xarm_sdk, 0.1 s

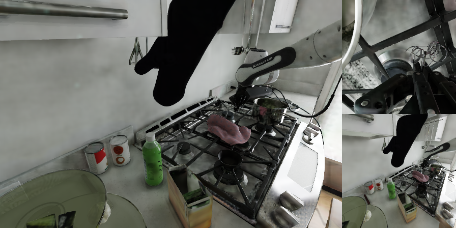R 664 -346 98, 22 -13 -97, 39 92 -3, 7. Camera 274 561 503, 65 -62 -43, -69 -72 -1
arm.set_servo_cartesian([663.7, -346.2, 98.1, -177.9, 14.9, 157.6])
arm.set_gripper_position(63)

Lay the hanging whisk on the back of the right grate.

arm.set_servo_cartesian([685.6, -352.6, 72.0, -180.0, 13.5, 157.7])
arm.set_gripper_position(0)
